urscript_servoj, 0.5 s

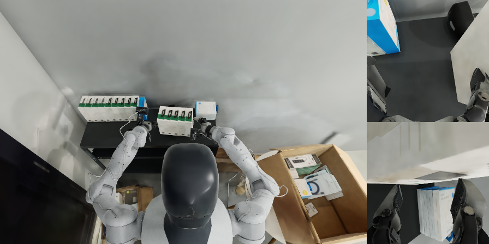R joints -40 -53 52 -100 -91 -41 20, 570 -73 128, 66 65 -39, 57 -10 81, 70. L joints 42 -52 -57 -101 41 23 -53, 611 204 125, 84 -21 -50, -20 -98 7, 117. Camera -82 -6 1125, 55 0 -83, -3 -100 -2
servoj([-0.6910, -0.9239, 0.9127, -1.7525, -1.5823, -0.7202, 0.3546]) # right
rq_move(106) # right
servoj([0.7318, -0.9139, -1.0010, -1.7613, 0.7095, 0.4085, -0.9203]) # left
rq_move(7) # left

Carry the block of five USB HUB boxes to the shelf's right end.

servoj([-0.7077, -0.6530, 0.9182, -1.6185, -1.6789, -0.6981, -0.1496]) # right
rq_move(107) # right
servoj([0.6691, -1.1597, -0.7672, -1.7826, 0.9245, 0.7064, -0.9539]) # left
rq_move(0) # left
